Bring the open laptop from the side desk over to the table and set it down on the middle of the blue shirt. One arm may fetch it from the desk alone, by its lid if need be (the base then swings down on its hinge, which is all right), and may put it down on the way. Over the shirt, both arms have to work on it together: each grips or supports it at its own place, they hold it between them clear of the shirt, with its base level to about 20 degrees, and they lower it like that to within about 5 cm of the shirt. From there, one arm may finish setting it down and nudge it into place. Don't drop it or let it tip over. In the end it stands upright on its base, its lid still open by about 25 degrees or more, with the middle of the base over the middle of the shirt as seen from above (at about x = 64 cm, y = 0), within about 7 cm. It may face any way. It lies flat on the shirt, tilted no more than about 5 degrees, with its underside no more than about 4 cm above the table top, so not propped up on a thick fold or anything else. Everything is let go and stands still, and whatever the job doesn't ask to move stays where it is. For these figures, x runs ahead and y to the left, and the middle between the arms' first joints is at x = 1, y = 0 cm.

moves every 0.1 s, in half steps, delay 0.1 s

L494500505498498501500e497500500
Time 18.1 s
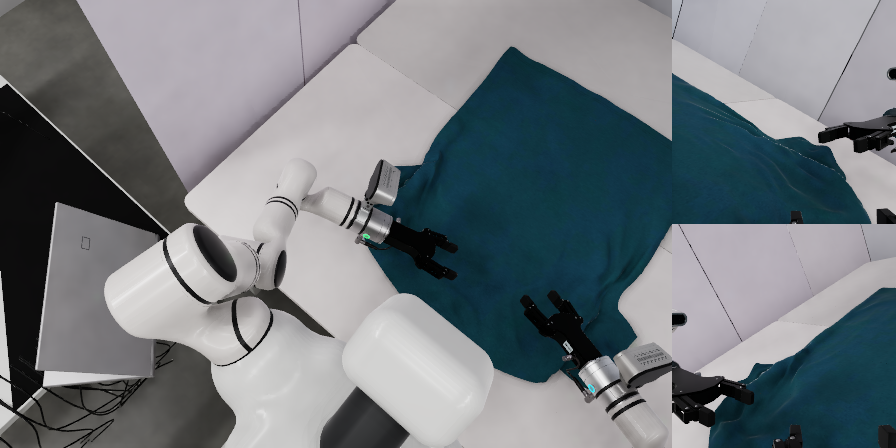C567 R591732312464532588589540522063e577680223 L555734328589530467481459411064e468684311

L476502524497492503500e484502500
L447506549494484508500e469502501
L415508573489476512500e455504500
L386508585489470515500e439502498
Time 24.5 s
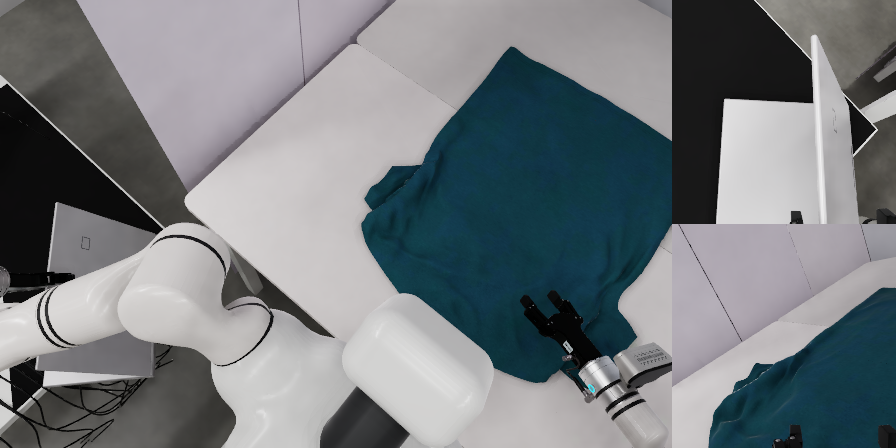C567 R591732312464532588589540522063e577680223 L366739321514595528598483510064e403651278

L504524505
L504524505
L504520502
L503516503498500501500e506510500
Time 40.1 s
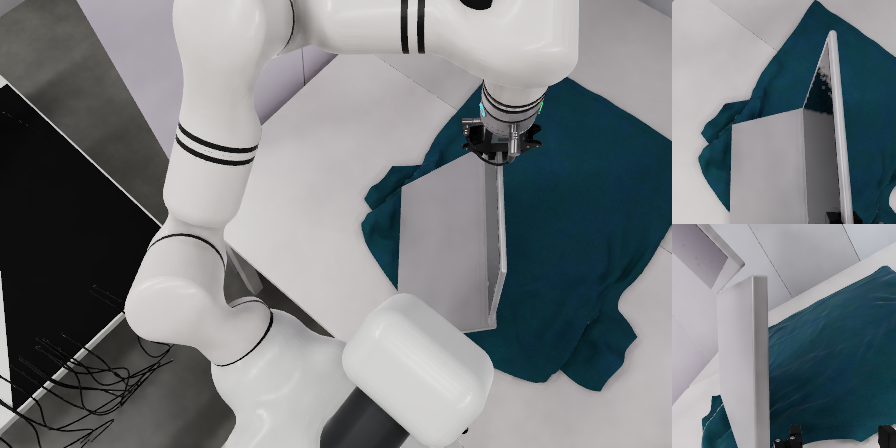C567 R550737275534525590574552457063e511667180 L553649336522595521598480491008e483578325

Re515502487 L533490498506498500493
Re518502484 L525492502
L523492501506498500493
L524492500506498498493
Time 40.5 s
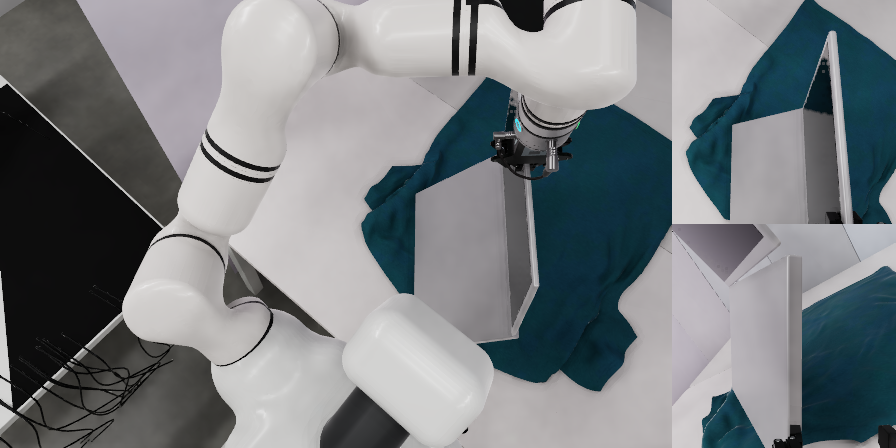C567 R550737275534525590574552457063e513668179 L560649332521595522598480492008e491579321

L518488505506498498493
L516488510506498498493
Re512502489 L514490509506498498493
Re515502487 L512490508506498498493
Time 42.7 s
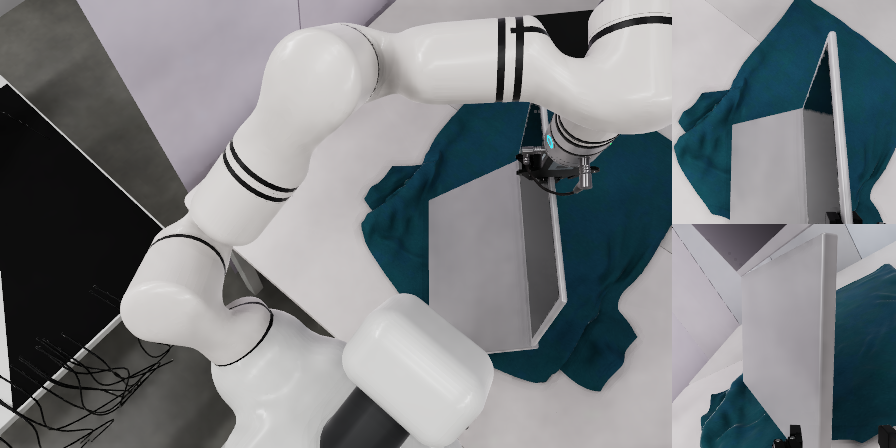C567 R551738278534526591575551458063e517670177 L567649328521595522598480493008e499581316

R512496538 L502486517
R512504540 L502488517
R514498543503498497500e520522517 L502488517
R508498525e521516506 L502488517
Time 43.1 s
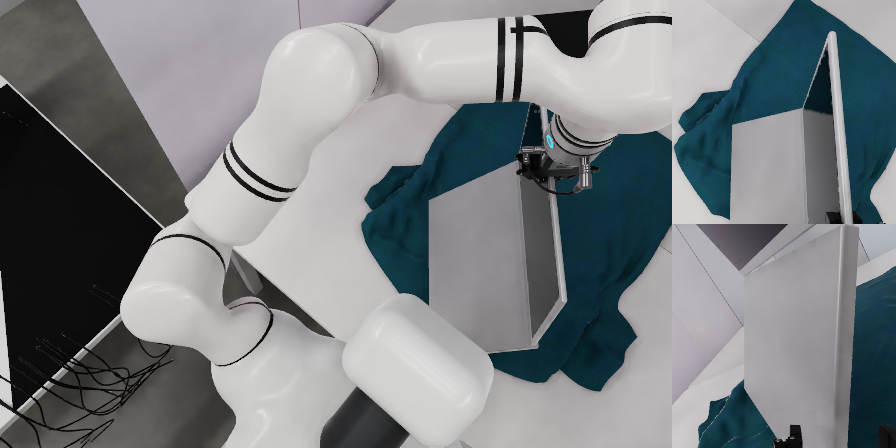C567 R554738286533524591576550459063e519673181 L567649328521595522598480493008e499581316

R502502520 L502488517
R502504520 L502488517
R504500523 L502488517
R506500519 L502488517
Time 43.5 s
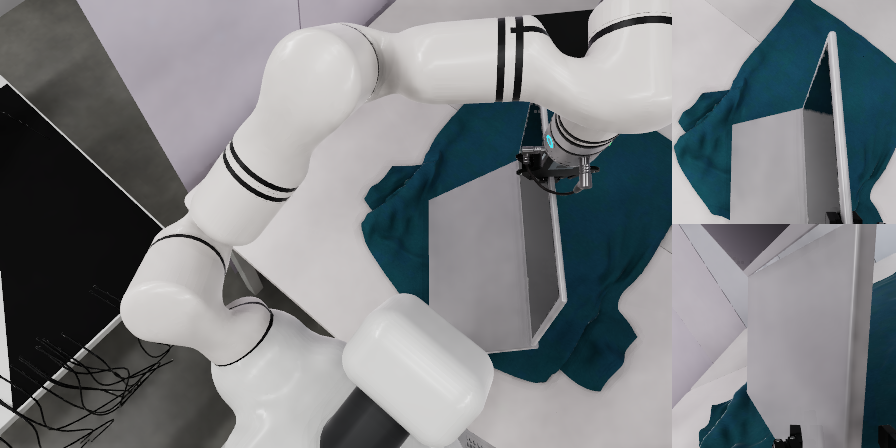C567 R555738290532524592577550460063e522676183 L567649328521595522598480493008e499581316

R506500516 L502488514
R505500514 L502492506
R502502514e515508502
R502502514e518510503
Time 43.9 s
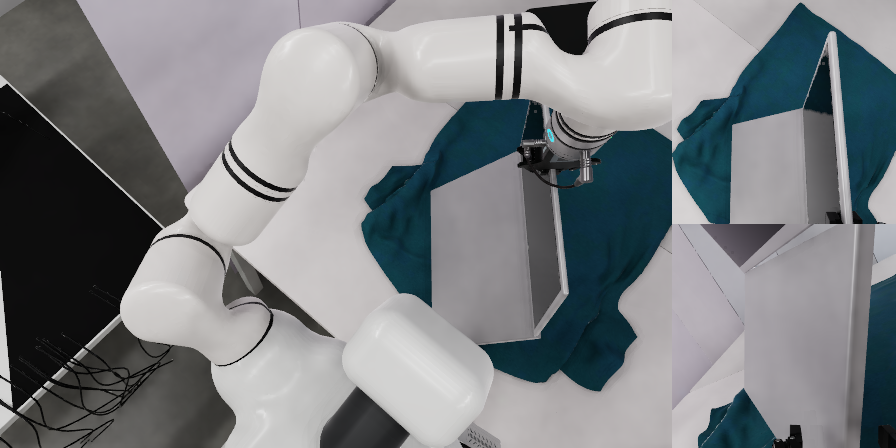C567 R556738294533523592577550460063e522677184 L567648330522594525598479493008e498581316

R499502508
hold
hold
hold
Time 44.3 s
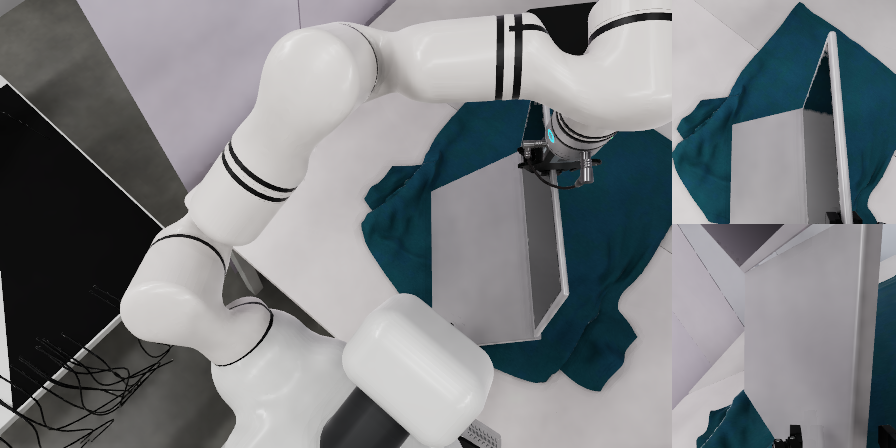C567 R556738295533523592577550460063e524678185 L567648330522594525598479493008e498581315

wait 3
R500502500500500500460
R500502500500500500460
R501498502500500500460
R501496502500500500468
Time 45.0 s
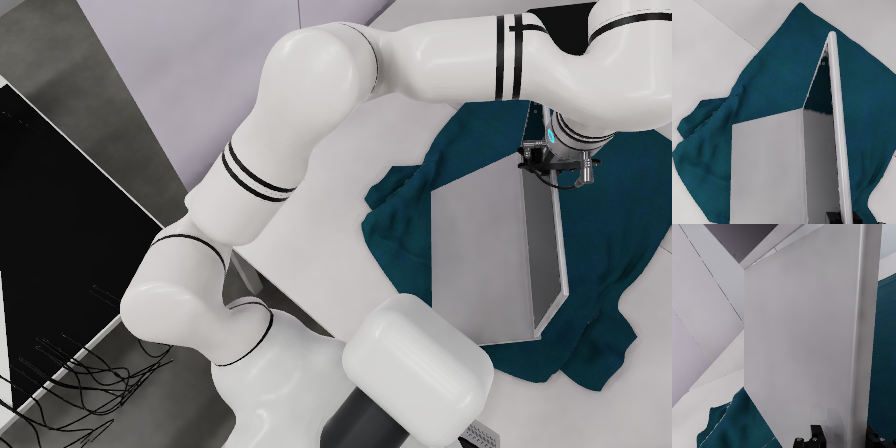C567 R556739295532524591577550460029e524678185 L567648330522594525598479493008e498581315

R501494502502500499475
R501494502502500499475
R501494502502500499475
R506484513504500502490 L505504503
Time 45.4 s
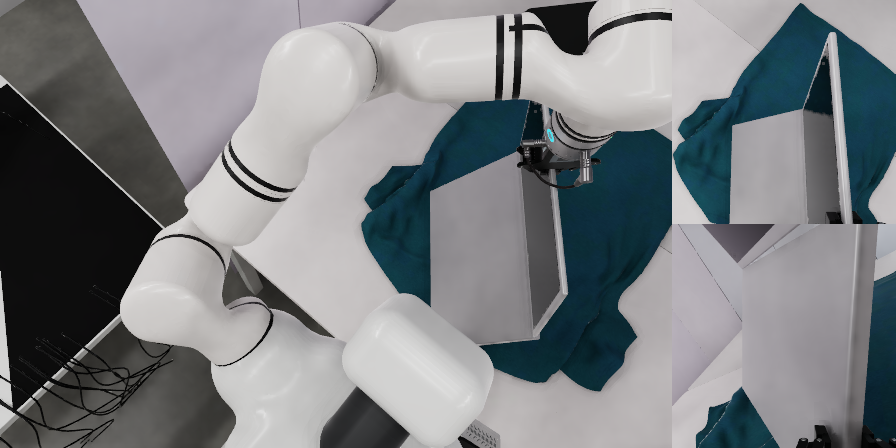C567 R556739295532524591577550459025e524678184 L567648330522594525598480493008e498581316

R511472522508500506490 L510510505497500497493
R520454538511500512490 L518522511495500497493
R529436554515500517490 L519530513493502495493
R526436544516502510490 L508526503494502500492
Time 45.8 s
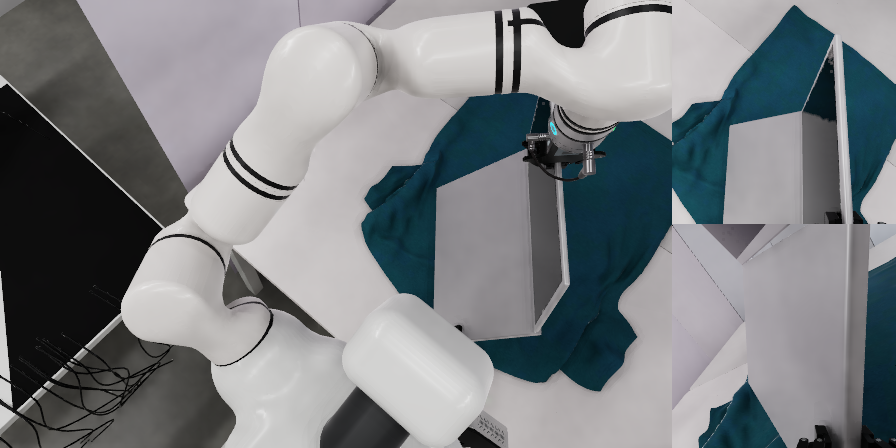C567 R557739298530528591572556459025e527679184 L571648334525593525597475493009e498582317

R530434546519500510490 L508534503493502498492
R537432558519500518490e548518506 L519546510493502495492
R546428564519500521490 L524552519492500494492
R541426565518500524490 L524554519492500494491
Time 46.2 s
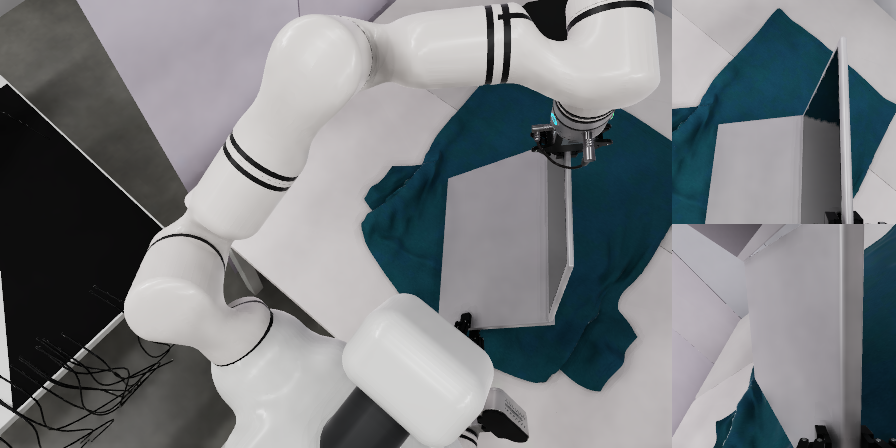C567 R562738304525532591562567459025e534681184 L577652340532591525595468493010e498585321

R541428565517498522490 L523558517492500494491
R544426565519498521490 L523560514492502494491
R544426565519498521490 L523562514492502494491
R544426565517498522490 L525564513492502494491
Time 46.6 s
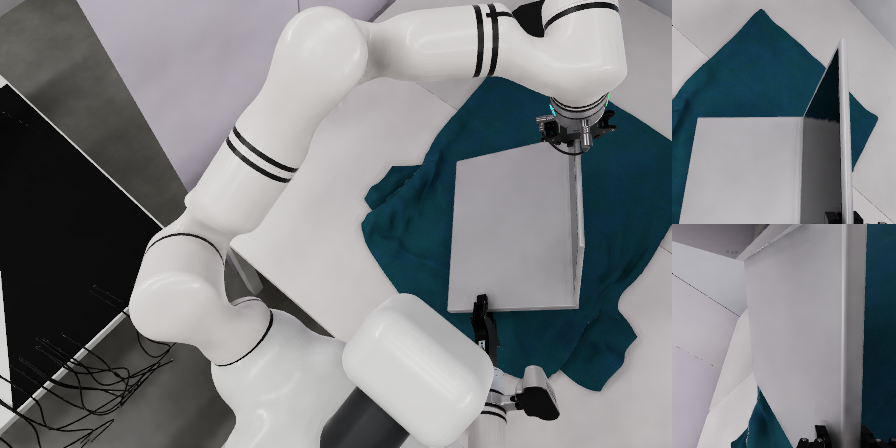C567 R569736311518536592547579460025e546684187 L584658348541588524591459495010e497589326

R547424565517498522490 L526564512492502494491
R550426565517498522490 L526566509489502494491
R551426564517498522490 L528568507489502494491
R550430563516498521490 L525568502490502495492
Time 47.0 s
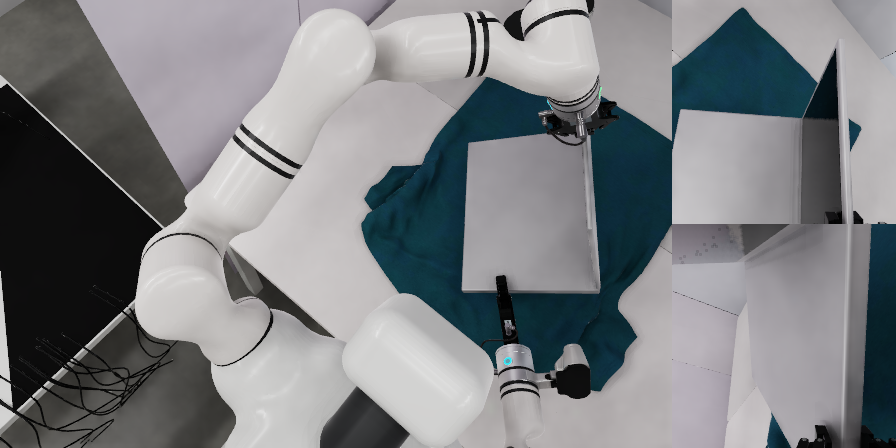C567 R577733319509538592529587461025e562684192 L592666357549584524587450495010e498596331

R538434549516498510490 L515554487490502498492
R534436545517498507490 L511548479490504501492
R531436544515500511490 L514548480492504499492
R534434545516500510490 L516546478490502498492
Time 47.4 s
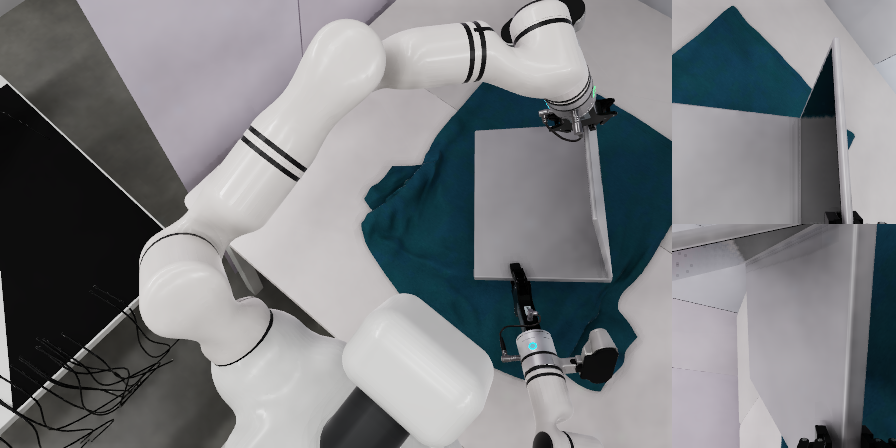C567 R583732324503539592519590461025e577680198 L597672362553581524584446496009e500602333

R529436541517500507490 L512542474489504499492
R523438538517500504490 L506540471489504502492
R522434537517502504490 L506536468489504499492
R519436537517500504490 L506536465489504499492
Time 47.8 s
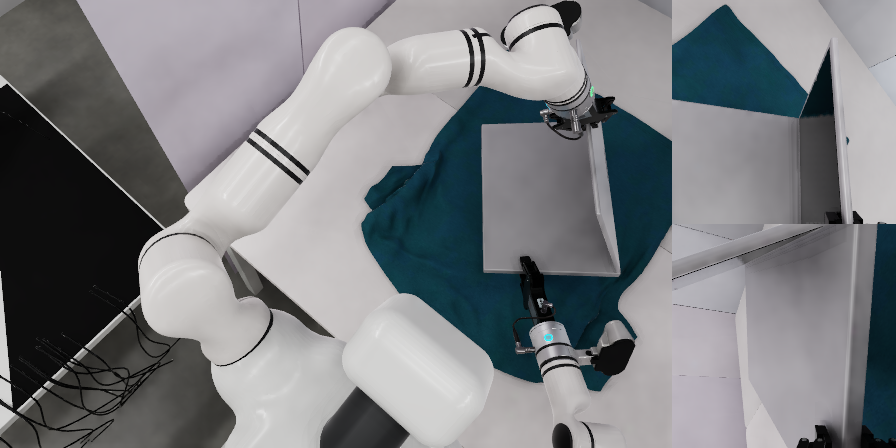C567 R587731327501539592513591461025e586675202 L600675365556579524582443496009e501605334

R516438536517500504490 L505534466489504502492
R517436538517500504490 L506532465489504502492
R519436537518502505490 L507532462489502502492
R513438533517500501490 L504532459489504502492
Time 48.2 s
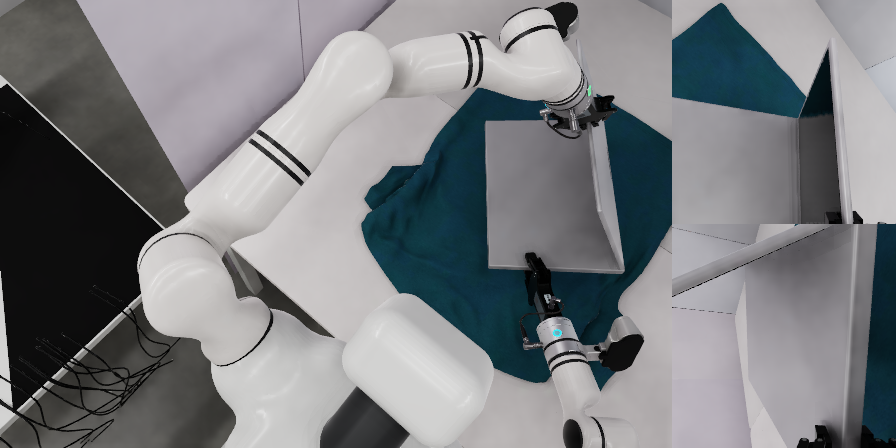C567 R589730328499540592510591461025e591672205 L601676367558578524581441496009e501607334

R511440530517500501490 L501528456490504504492
R505440530518502500490 L499528456490504504492
R505440530517502498490e496506501 L500526455490506504492
R504440529517502501490 L499526456488506505492
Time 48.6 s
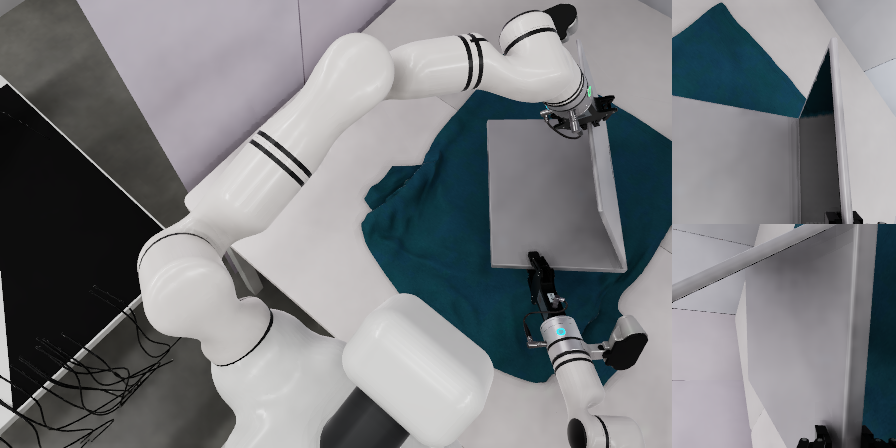C567 R590730329499539592510592461025e592670206 L602677367558578524580441496009e502608334

R501440528517500501490 L497526457488504505492
R504442529517500501490 L497528454488504505492
R504442529517500501490 L497528454488504505492
R504440529517502498490 L499526456490504504492
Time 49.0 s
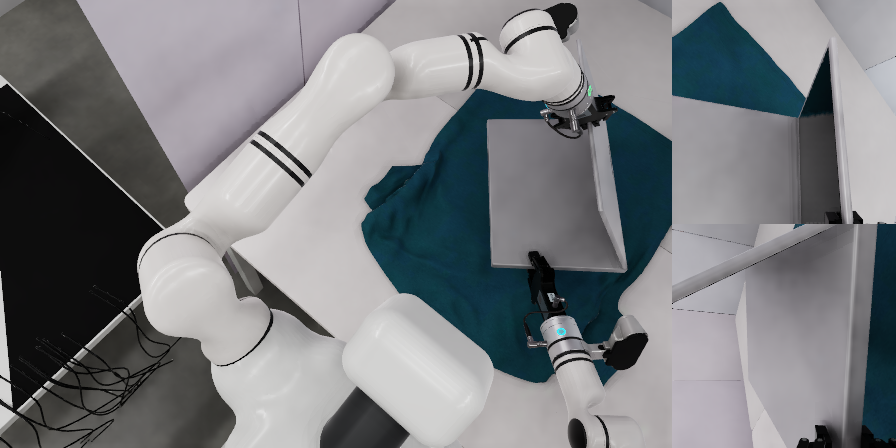C567 R590730329498539592509592461025e592670206 L602677367558578524581441496009e502608334

R504440529517502498490e496504501 L499526456490504504492
R501440528517500501490 L499526456490504504492
R500440530517500501490 L497526457488504505492
R501440531517500501490 L497524457488506505492
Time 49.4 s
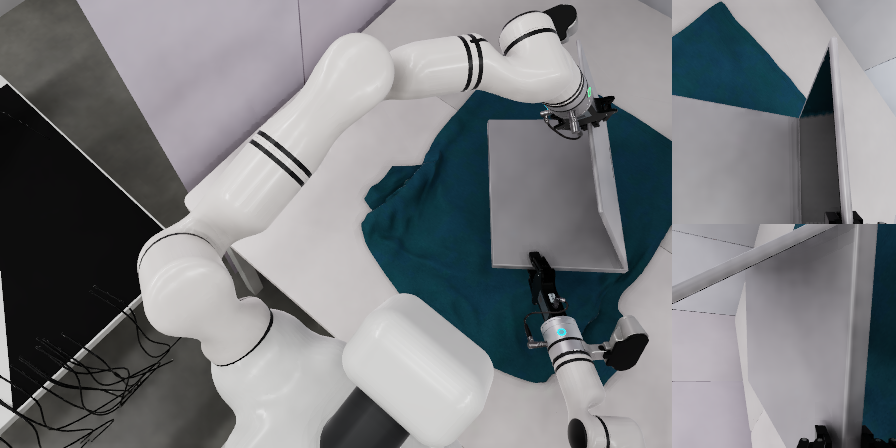C567 R590730329499540592510591461025e592670206 L601677367558578524581441497009e502608334

R502440530517502501490 L500524457490504504492
R502442530517502501490 L500526455490504504492
R502442530517500501490 L500524455490506504492
R502440530518500500490 L499524456490506504492
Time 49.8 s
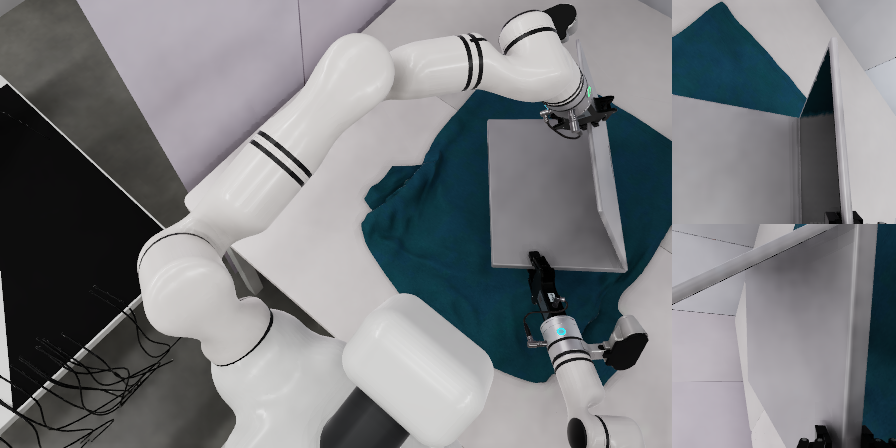C567 R590730329499540592509592461025e592670206 L601677367558578524581441497009e502608334

R504440529517500498490e497504503 L499524456490504504492
R504440529517500498490 L499524456490504504492
R501440528517500498490 L499524456490504504492
R501440528517500501490 L499524456488504505492
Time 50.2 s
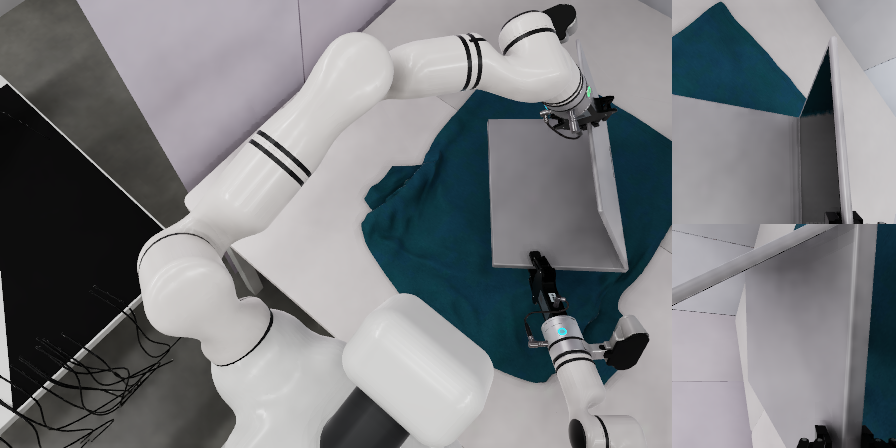C567 R590730329499539592509592461025e592670206 L601677367558578524580441497009e501608334

R501440528517500501490 L500524457488506505492
R501442528517500501490 L499524456490506504492
R500442530517500501490 L499526456490504504492
R500442530516500500490 L499524456490504504492
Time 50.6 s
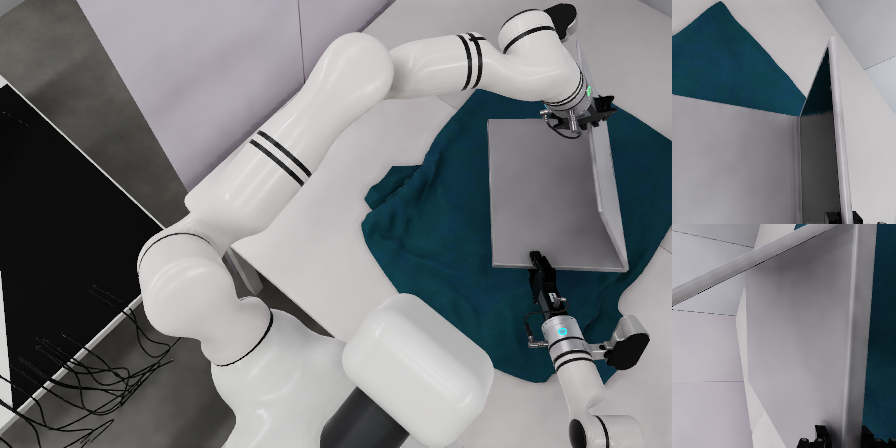C567 R590730329499539592509592461025e592670206 L601677367558578524580441496009e501608334

R500442530516500500490 L500524457490504504492
R500442530517500501490 L501524456490504504492
R498442528517500501490 L500524455490504504492
R498442528517500501490 L500524455490504504492
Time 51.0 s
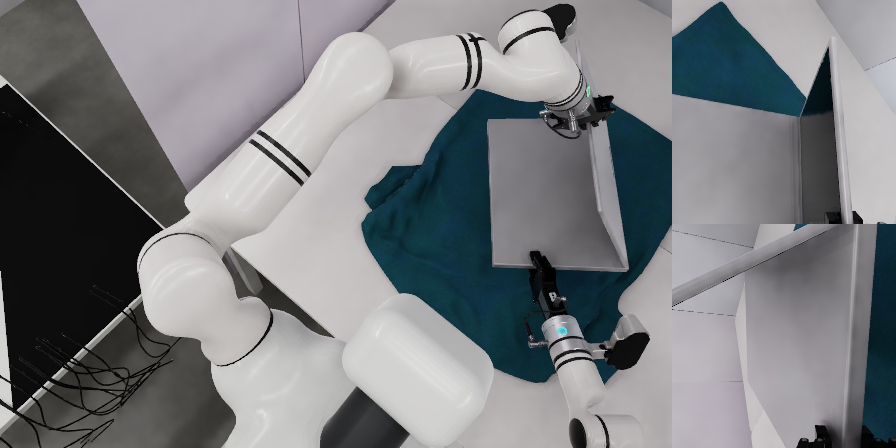C567 R591730329499540592509591461025e592670206 L601677367558578524580441497009e501608334

R498440528518500500490 L501524456491506505492
R500440530518500500490 L501524456491506505492
R501440528517500501490 L500522455490504504492
R501440528517500501490 L500522455490504504492
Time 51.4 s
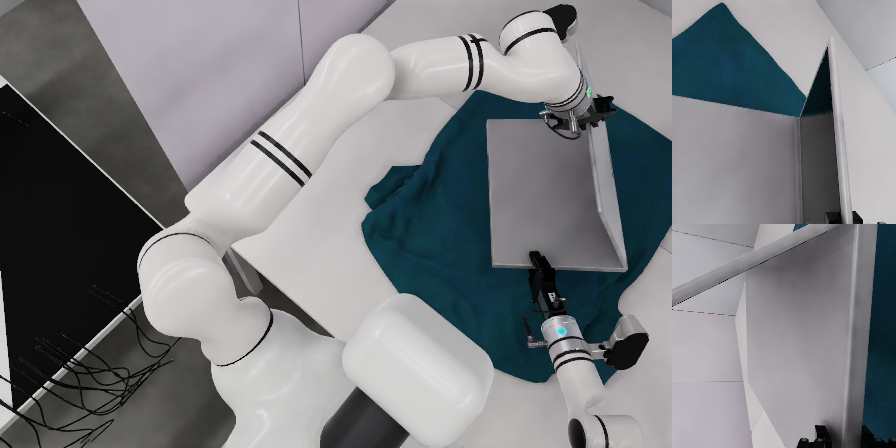C567 R590730329499540592509592461025e592671206 L601677367558578524581441496009e502608334

R500440530518500500490 L501522456490506504492
R498440528518500500490 L500522457490506504492
R498440528517500501490 L500524457490504504492
R498442528516500500490 L499524456489504502492
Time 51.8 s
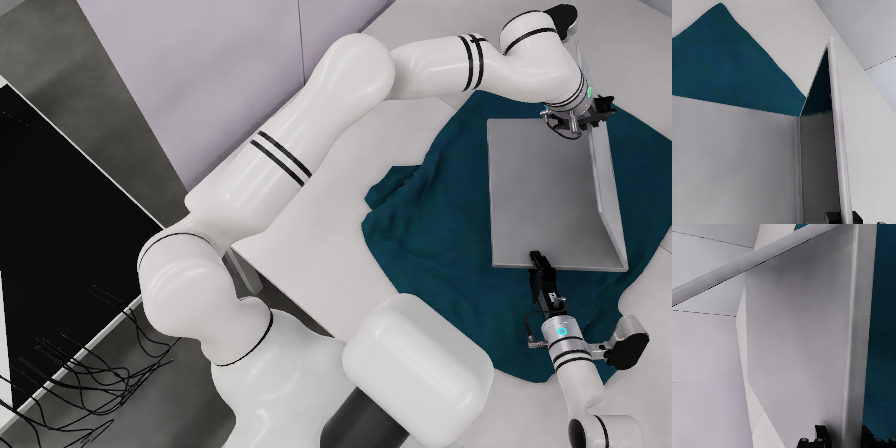C567 R591730329499539592509592461025e592671206 L601677367558578524581441496009e502608334

R500442530516500500490 L500524457490504504492
R500440530517500501490 L500524457490504504492
R498440528517500501490 L501524456490504504492
R498440528517500501490 L501522456490504504492
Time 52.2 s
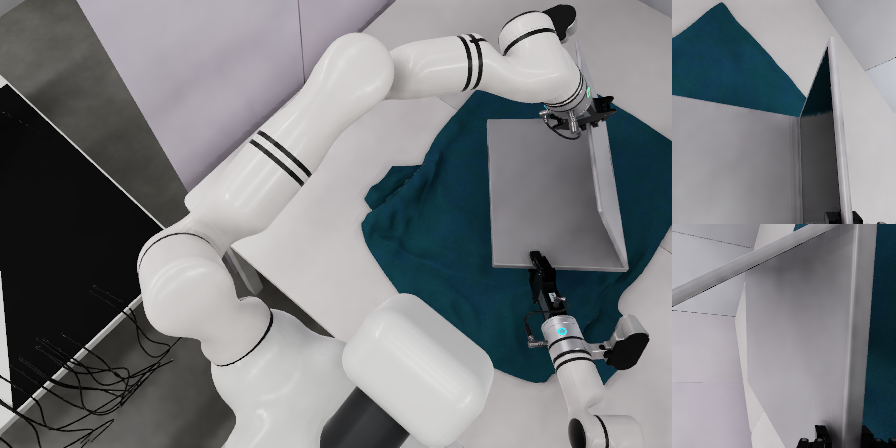C567 R591730329499540592509591461025e592671206 L601677367558578524581441496009e502608334

R498440528517500501490 L501522456490504504492
R500454530517500501490 L501534459490504504492
R500468530515500502490 L502544460491504502492
R497488530515498505490 L502564466490504501492
R495502528514498507490 L502574469490504501492
R500508527511498506490 L502578475493502501492
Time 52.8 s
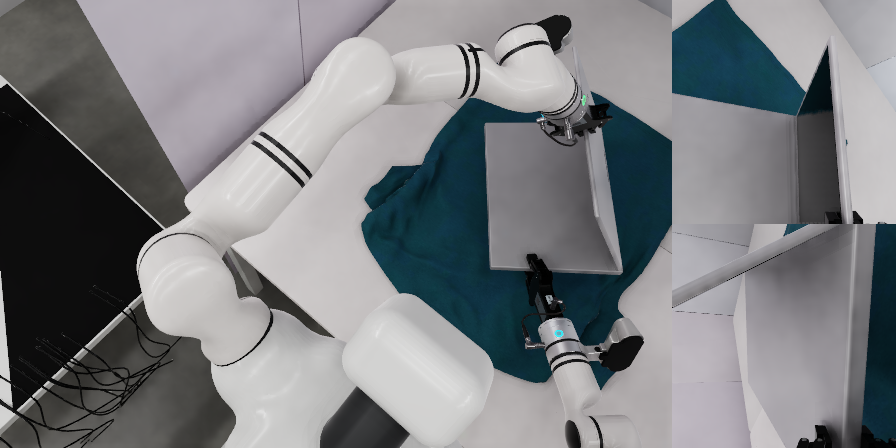C567 R590736329498539592507592461025e592671210 L602683367559577524580440496010e502611335

R498510528512500508490 L503576476494502500492
R498514525512500508490 L503574479494502500491
R494512524511498509490 L500570479494502500491
R494494524510498505490 L500552479493502501491
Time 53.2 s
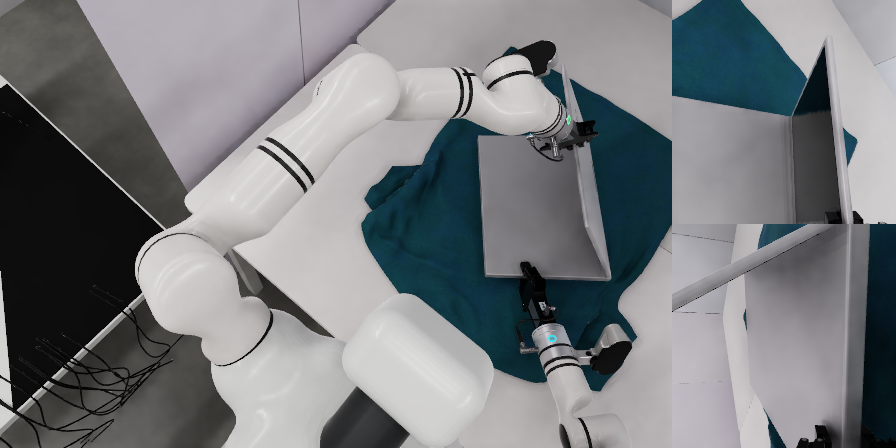C567 R591747329496539592504592461025e590672219 L603695368560576524579439496010e503617336

R494488524510500505490 L500542482493502501491
R496492520509500508490 L500540482493500501491
R493496517507500508490 L498542480493502501491
R495492518507500505490 L500536482
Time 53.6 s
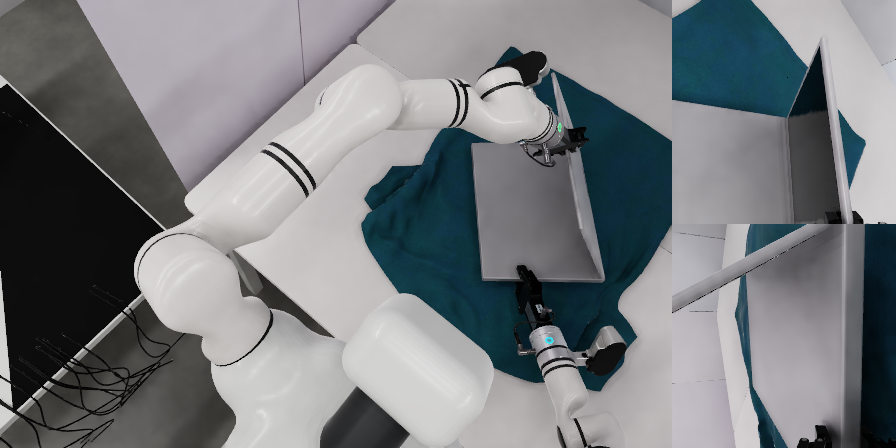C567 R591752329495539592502592461024e586674225 L603701370560576524579439497010e503622336

R496490517507500505490 L500532482
R495486512505500503490e487508503 L497526479
R494488511e487508501 L494526481494500502491
R495494507504500505490 L495528483
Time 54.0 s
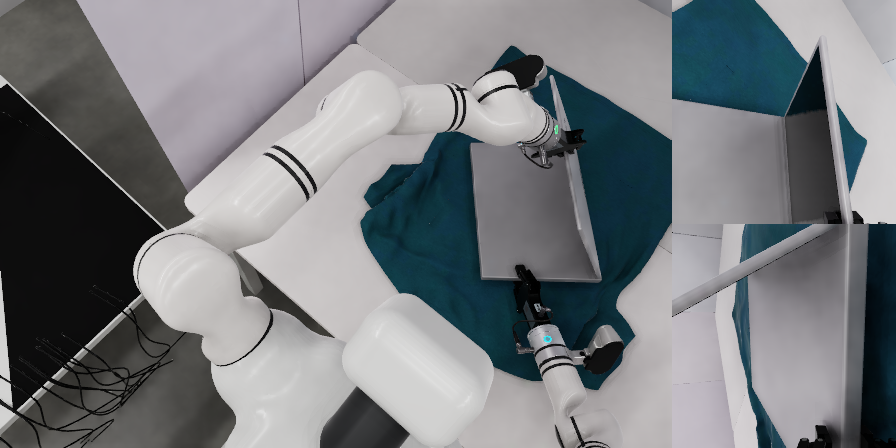C567 R591753330494539592501592461024e582676227 L603703370561576524579438496010e504625335

R495496507 L494530487
R495498507 L492528491497498503491
R495498507 L492526491
R494496505 L492520491
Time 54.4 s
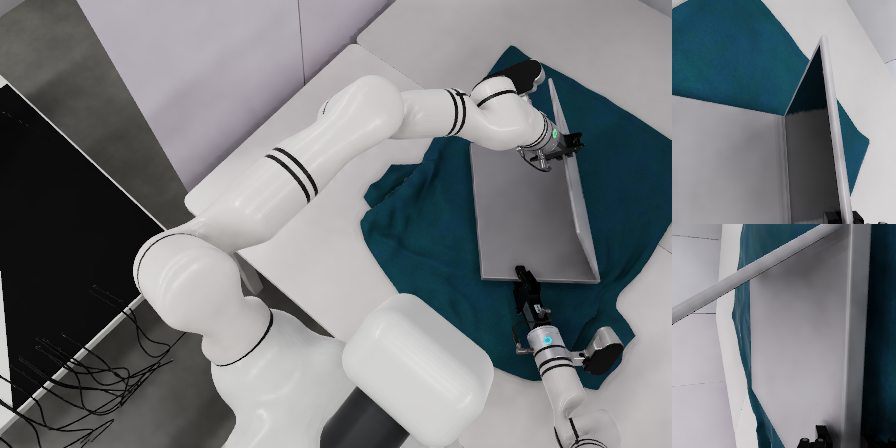C567 R591754330494538592499592461024e579677229 L603705370561576524578438497010e504626335

R492494507 L491518492
R494494505 L491518492
R494494505 L492518491
R494494505 L492518491
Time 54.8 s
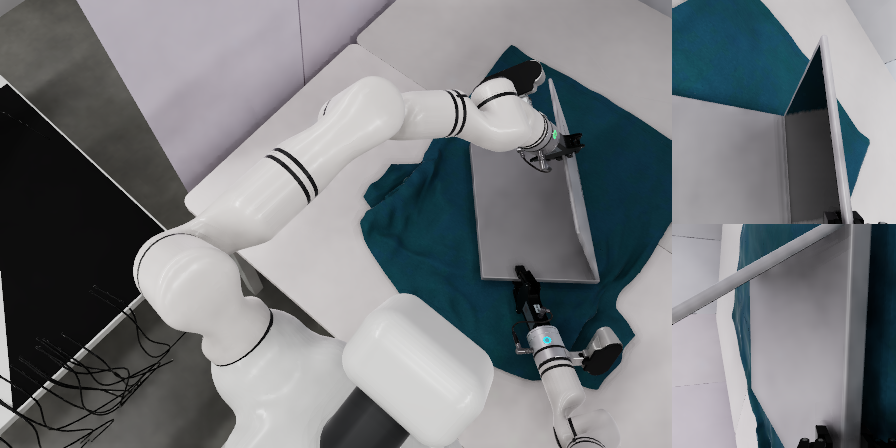C567 R591754330494538592499592462024e578678231 L603706370561576524578438497010e504626335

R493494504 L492518491
R493494504e506498495 L491518492
R493494504 L491518492
R493494504 L492516491
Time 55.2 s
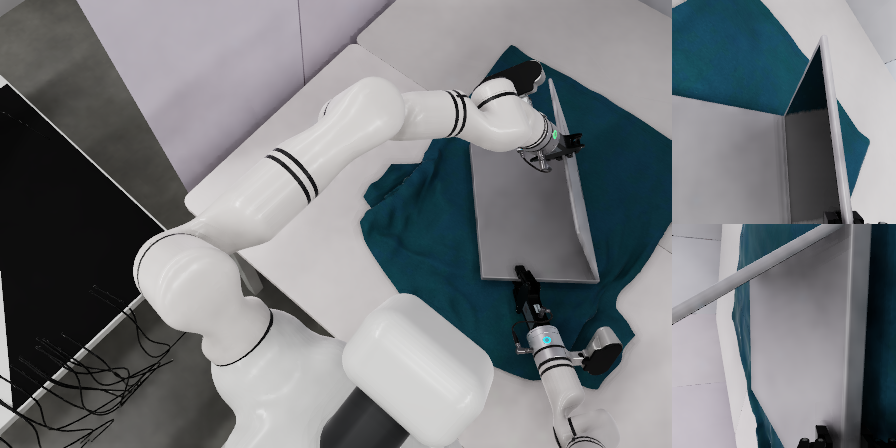C567 R591755330495538592499592462024e578678231 L603706370561576524578438497010e504626335

R493494504 L492516491
R494494500500498503514 L491518492
R495494494500498503506 L491518492
R498496483 L492518491
R506502473 L492520491
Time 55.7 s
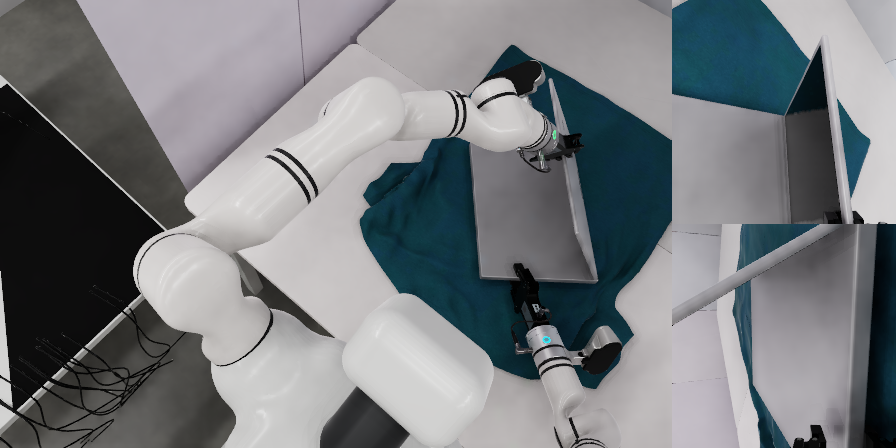C567 R590754330493538592499592462031e580677228 L603706370561576524579438496010e504626335

R511500464 L494520490
R512500460 L494520490
R516490449 L492518491
R517482440 L492518491
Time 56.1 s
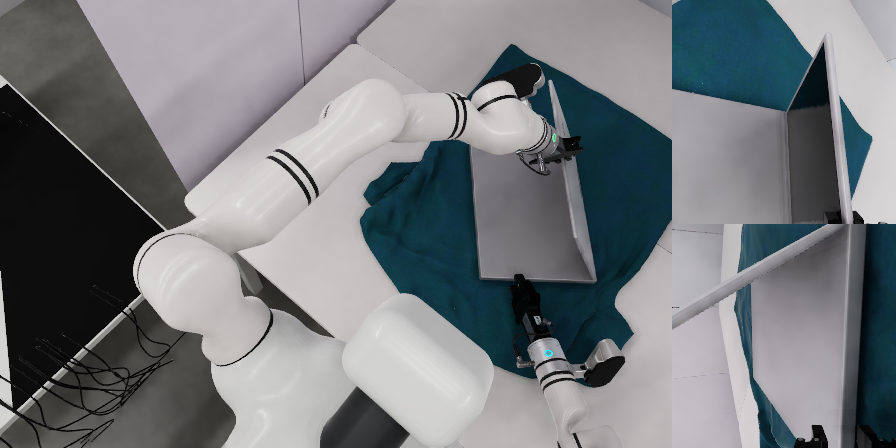C567 R589752324492537592499593463030e584676220 L603707369560576524579439497010e504627335

R521472433e528480408 L492516491
R523472435e520480413 L493516492
R518478442 L493516492
R514492464 L493516492
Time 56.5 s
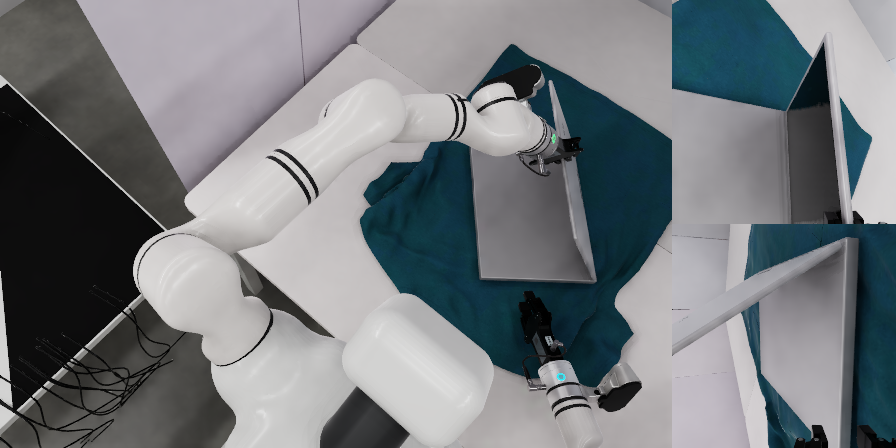C567 R590745313492537593498593463030e590672205 L603707369560576524579438496010e504626335

R511490477 L492516491
R507482478 L491516492
R510482475 L491516492
R511490477 L492516491
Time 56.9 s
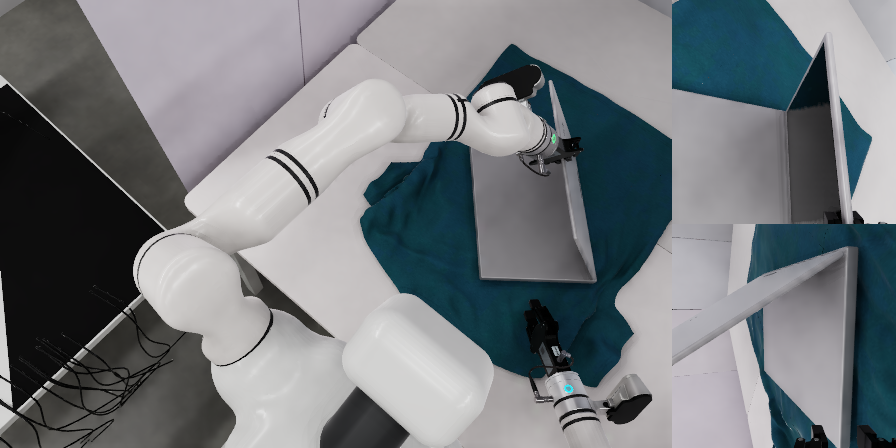C567 R591741308492537592499593463030e592669198 L603707369561576524579438496010e504626335

R511492482 L493516492
R509492486 L493516492
R508494488 L492516491
R507496486 L492516491
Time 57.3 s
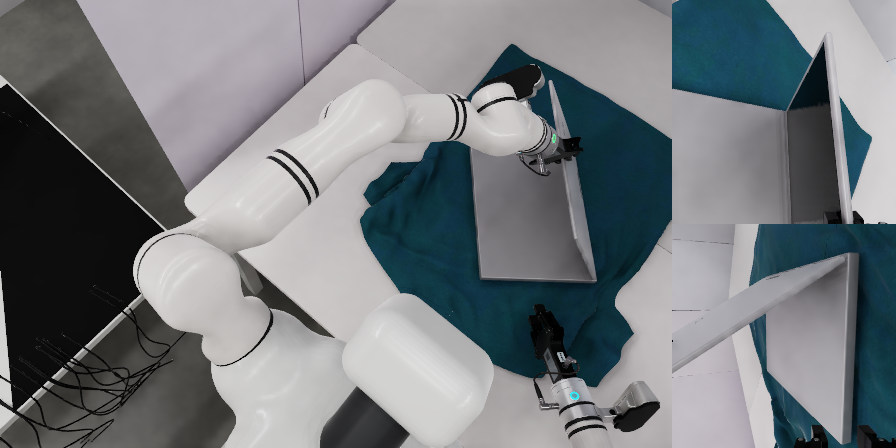C567 R591739306492537592499593462030e593667194 L603707369561576524579438497010e504627335

R509494486 L491516492
R508496488 L491516492
R509500492 L492516491
R506504495 L492516491
